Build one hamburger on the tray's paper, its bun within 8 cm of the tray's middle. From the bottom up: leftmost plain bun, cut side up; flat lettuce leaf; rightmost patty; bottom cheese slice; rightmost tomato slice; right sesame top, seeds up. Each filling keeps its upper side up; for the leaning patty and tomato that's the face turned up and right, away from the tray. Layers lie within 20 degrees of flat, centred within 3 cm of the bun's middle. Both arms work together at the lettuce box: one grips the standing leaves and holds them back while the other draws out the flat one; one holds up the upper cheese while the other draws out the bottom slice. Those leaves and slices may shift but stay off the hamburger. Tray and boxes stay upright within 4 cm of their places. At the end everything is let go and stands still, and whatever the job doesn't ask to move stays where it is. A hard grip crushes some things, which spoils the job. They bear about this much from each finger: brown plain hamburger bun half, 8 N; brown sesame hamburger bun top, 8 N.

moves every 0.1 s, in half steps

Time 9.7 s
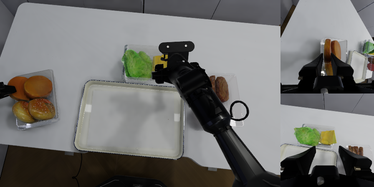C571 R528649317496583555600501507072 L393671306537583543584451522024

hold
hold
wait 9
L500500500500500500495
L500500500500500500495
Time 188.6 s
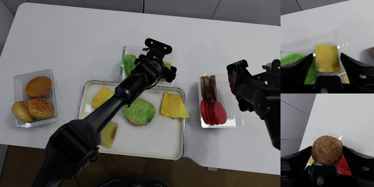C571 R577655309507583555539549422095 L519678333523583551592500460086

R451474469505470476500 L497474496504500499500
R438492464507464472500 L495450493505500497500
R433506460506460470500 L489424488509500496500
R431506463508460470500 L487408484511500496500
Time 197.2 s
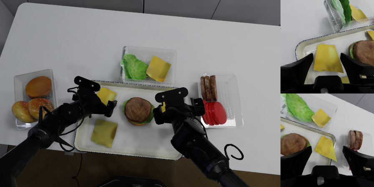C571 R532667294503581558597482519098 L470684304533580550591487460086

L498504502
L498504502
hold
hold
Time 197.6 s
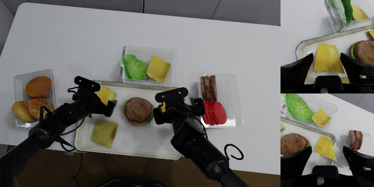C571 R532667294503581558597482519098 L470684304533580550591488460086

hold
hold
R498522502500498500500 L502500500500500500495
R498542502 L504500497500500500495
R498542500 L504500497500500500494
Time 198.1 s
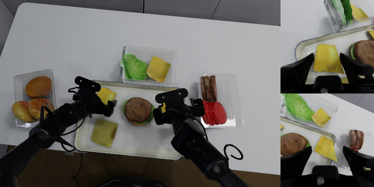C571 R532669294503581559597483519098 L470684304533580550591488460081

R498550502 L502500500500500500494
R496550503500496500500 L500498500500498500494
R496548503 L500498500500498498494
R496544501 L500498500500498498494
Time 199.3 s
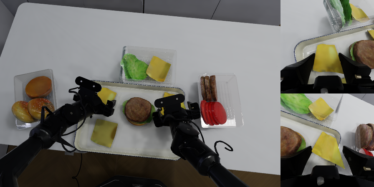C571 R532680295502580560596483520098 L470684304533580550591488460072

R497516496
R497516496
R497516496
R498514498
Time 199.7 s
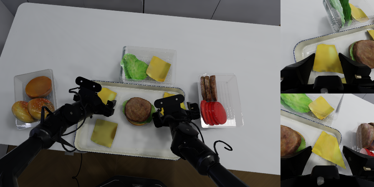C571 R532681295502580559596483520098 L471684304533580550591488460072

R498510498
R498504498
hold
hold
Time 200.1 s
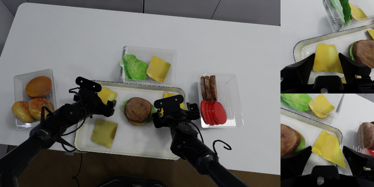C571 R532682295502581559596483521098 L471684303533580550591487460072

hold
R500500500500498500495 L498486500
R502500500500498500495 L498474500
R502500502500500500494 L500456502
R502498502500500500494 L501440506504500501500
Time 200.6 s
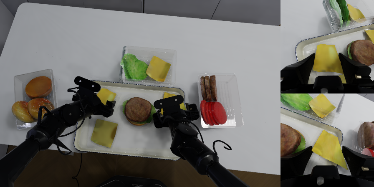C571 R532682294501581559596483521092 L470681302533581548591487460072

R502498502500500500494 L502422512508498498500
R502498502500500498494 L503410514510498498500
R502496502500500500495 L503422514508498498500
R502498502500500500495 L510424518508498498500
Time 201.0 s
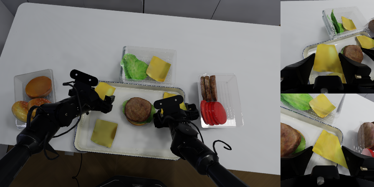C571 R532682294501581559596482522090 L471669304534579551591488459072

R502498502500502500507 L517422525508498498500
R502498502 L517438523508498498500
R502498502 L533450532508498498500
L553460542506498499500
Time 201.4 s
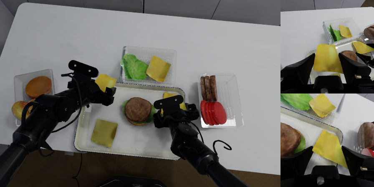C571 R532682294501581559596482522089 L474660308533577554591488461072

L558466545505498497500
L563476549
L567482552504498499500
L574482555
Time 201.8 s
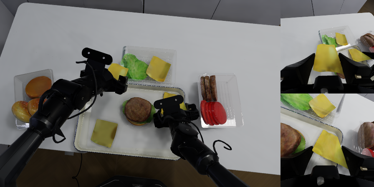C571 R532682294501581559596483522089 L484657316534576555592488462072

L578486552504498499500
L579490547
L578494545
L584500540
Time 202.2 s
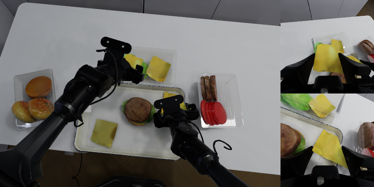C571 R532682295501581559596483521089 L495656323533576556592488462072

L585504536
L588506531502498500500
L587510529500498500500
L587512529
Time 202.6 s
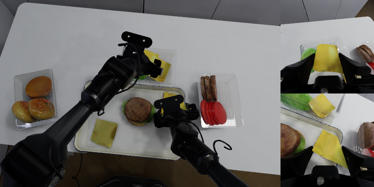C571 R532682295501581559596483521089 L510658329532577555592488463072

L578512525498500500500
L557532519496500503500
L538552515493500505500
L521562512493500505500
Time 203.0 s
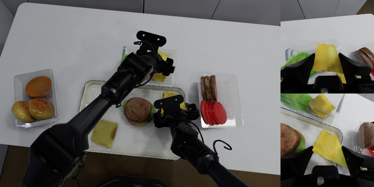C571 R532682295501581559596483521089 L518665332531580552592488463072

L515562511493502504500
L512550508
L512536508498502500500
L514516507502502498514
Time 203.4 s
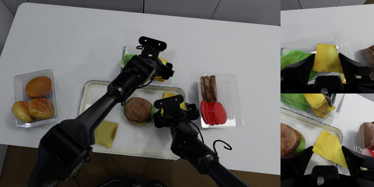C571 R532682295501581559596483521089 L518675332528583548593489464075

L512504508504502497512
L512494508505502497506
L512490508505502497500
L509466504509500494500
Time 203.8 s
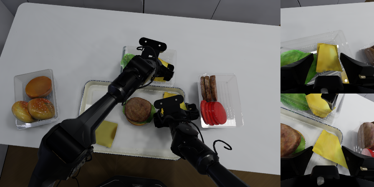C571 R532682295501581559596483521089 L518676332528584547592489463084

L507440503511500494500
L499418496513500493500
L490402492515500493500
L490426492511500496500
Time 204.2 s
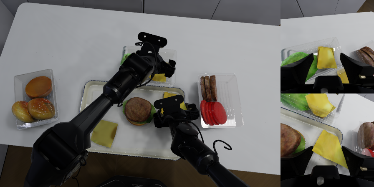C571 R532682295501581559596483521089 L518664332532579552592487462084

L466452482508498500500
L442470473507498505500
L433474473507498505500
L430470475509500502505
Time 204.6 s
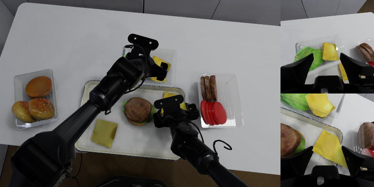C571 R532682295501581559596483521089 L510660326530579553592490463085

L427468474511500502505
L424472468511502504500
L449478480511502502500
L452486473509502502500
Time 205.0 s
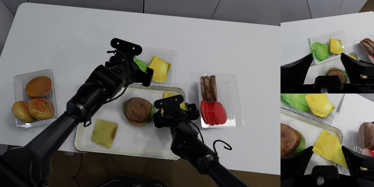C571 R532682295501581559596483521089 L499657321529578555592492463088

L448494464507500503500
L442496455507500505500
L447504449505500505500
L454514444505500503500
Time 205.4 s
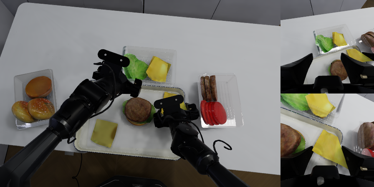C571 R532682295501581559596483521089 L489658312526579556593495463088

L457520439503498504500
L462526434
L466526433502496502500
L474528430502498502500
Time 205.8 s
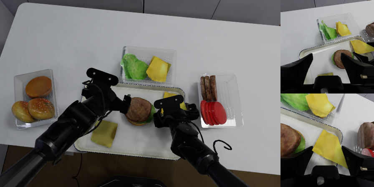C571 R532682295501581559596483521089 L481663301523580555594497465088

L484518452
L484518452502500502505
L481522447500500502505
L477526437
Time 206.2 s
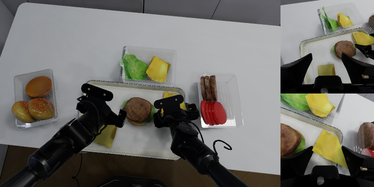C571 R532682295501581559596483521089 L477667291521581555594499466093

L482520453
L486516460502500500500
L491514465
L491514465502500500500
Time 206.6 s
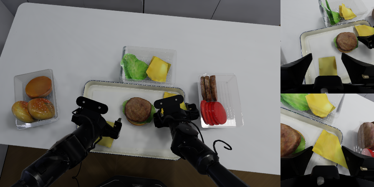C571 R532682295501581559596483521089 L473670284519582555594500467093

L492512471
L495508476502500500500
L498506480
L498504482
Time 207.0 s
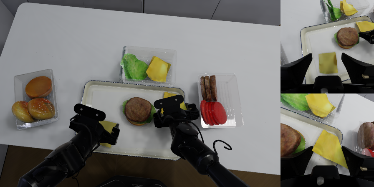C571 R532682295501581559596483521089 L472672280518582555595500468093

L497504484500502500500
L497506484
L499506484
L499506486
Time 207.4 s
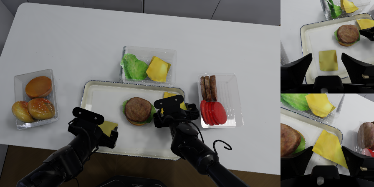C571 R532682295501581559596483521089 L471673278518582554595500468093

L500502492
L504500497
L504498497
L504498497
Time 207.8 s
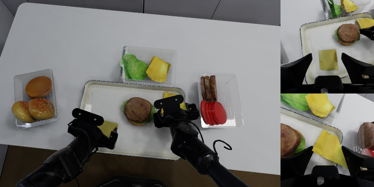C571 R532682295501581559596483521089 L471673277518582554595500468093

L504500497
hold
hold
hold
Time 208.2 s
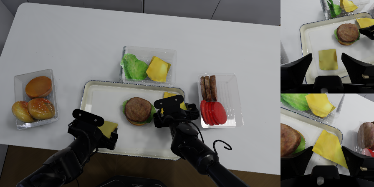C571 R532682295501581559596483521089 L471673277518582555594501467093

hold
hold
hold
R500488498 L502518498500494502500
R497476496 L503538493500490502500
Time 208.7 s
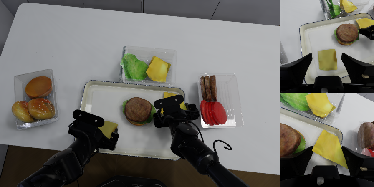C571 R532682295501581559596483521089 L471673277519581555595500468093

R497464496 L503554493500486502500
R495456495 L503560493498484502500
R493436493 L501550496498488502500
R492422491502502500500 L500538498500494502500
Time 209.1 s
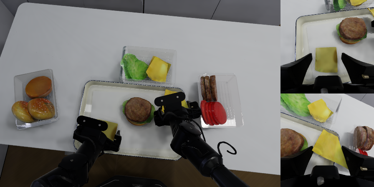C571 R532674295502581559596483520089 L472682275514581557597501475093

R492438491 L498524500
R490434492 L498522500
R489428494502502500500 L496522501
R489442494 L496520499
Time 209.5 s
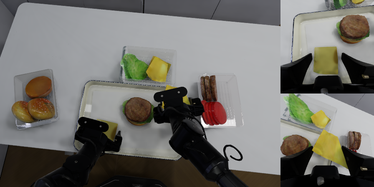C571 R531664294504580560597482518089 L472684276514580558597501475093

R482454520502504502500 L496514499
R472464544502504502500 L496510499
R474476542 L494510499
R475494550498504498500 L494510501
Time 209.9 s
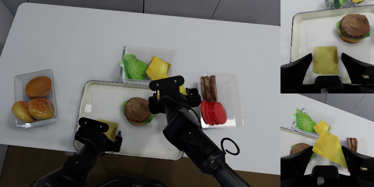C571 R527657301504579562597483515089 L472685275515580558597501475093

R477504560498506498500 L494510501
R472506575498508498500 L494508501
R482506551 L496504501
R480506551498504498500
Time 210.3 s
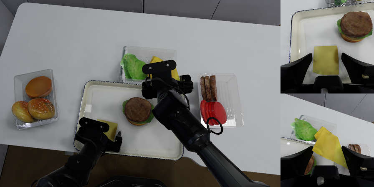C571 R523657311507579561598483511089 L472686275514581557597502475093

R477504560498506498500
R471504571500506498500
R482506551
R484514542498504498500
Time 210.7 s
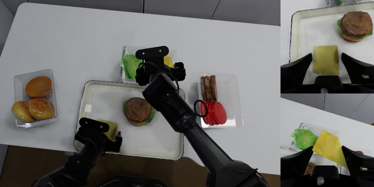C571 R519657322509578561598483508089 L472686275514581557597502475093

R485518540
R485518540496504499500
R487516529
R493522516
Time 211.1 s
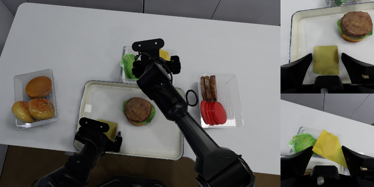C571 R516659328510579560598483506089 L472686275514581557597502475093

R497524507
R498526502496500501500
R498524502
R496526503
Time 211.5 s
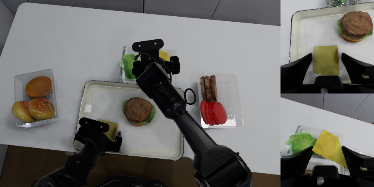C571 R517662328511580559598482506089 L472686275514581557597502475093

R496528503496500501500
R496528503
R496524503
R496514503
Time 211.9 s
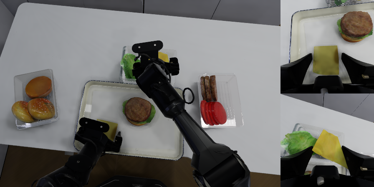C571 R517665328511581558598482506089 L472686275514581557597502475093

R496508501
R496508501
R496508501
R496508501
R496506501
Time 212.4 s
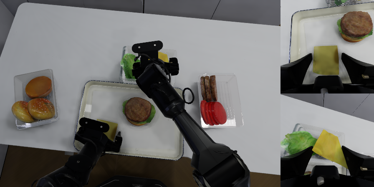C571 R517665329511581558598482506089 L472686275514581557597502475093

R498506500
R500504500
hold
hold
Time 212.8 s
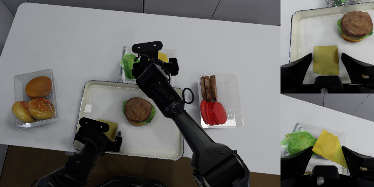C571 R516666329511581558598483506089 L472686275514581557597502475093

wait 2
R502510500500500502500 L498500500500500500495
R504518499499500506500 L496500501500500500495
R506520501500500508500 L496500501500500500494
R507514503500500512500 L498498500500500500494
